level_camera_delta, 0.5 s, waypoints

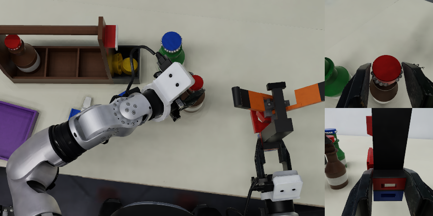R 200 843 154, -11 0 99, 99 0 11, 30. L 61 833 264, 71 49 50, 57 0 -82, 35. Camera 967, 0 97 25, 100 0 0

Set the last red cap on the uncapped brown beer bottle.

R500500500500500500470 L500507500500500500496
